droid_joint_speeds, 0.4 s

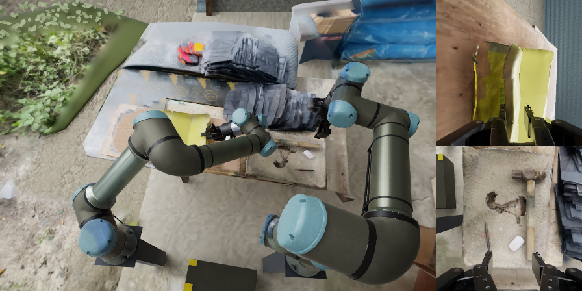R joints 69 -99 106 -97 -90 77, 442 -412 271, 0 1 -100, 99 -13 0, 53. L joints 33 -38 63 -62 -60 -69, 530 64 48, 3 86 -51, 2 51 86, 25. Camera -106 -37 1087, 49 2 -87, 5 -100 0

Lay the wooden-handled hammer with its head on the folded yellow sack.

[0.00, 0.00, 0.00, 0.00, 0.00, 0.00, 0.40, -0.02, -0.24, -0.08, 0.05, -0.11, 0.13, 0.71]
